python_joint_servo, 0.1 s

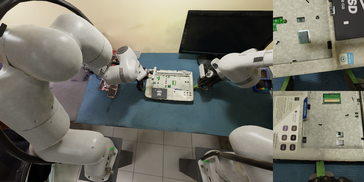R joints -69 37 59 -144 3 153 -110, 438 -233 32, -6 55 -83, 99 11 0, 0. L joints 3 20 -24 -142 -24 164 97, 443 102 23, -1 -26 -97, -100 3 0, 88. Camera 0 10 802, 44 16 -88, 12 -99 -12
right.servo_j([-1.197, 0.638, 1.031, -2.512, 0.055, 2.667, -1.922])
right.gripper.move(0.000)
left.servo_j([0.044, 0.349, -0.427, -2.481, -0.427, 2.864, 1.685])
left.gripper.move(0.088)

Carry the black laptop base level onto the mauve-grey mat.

right.servo_j([-1.208, 0.638, 1.092, -2.523, 0.085, 2.655, -1.902])
left.servo_j([0.053, 0.311, -0.459, -2.478, -0.451, 2.826, 1.680])
